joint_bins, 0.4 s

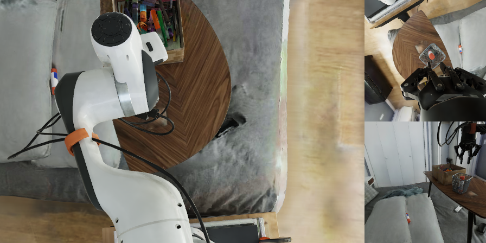R joints -7 -19 18 -123 6 107 33, 460 108 199, -1 0 -100, 40 92 0, 37. Camera 186 17 1131, 18 -2 -98, -9 -100 1

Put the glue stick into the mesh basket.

128 128 128 128 128 128 128 105
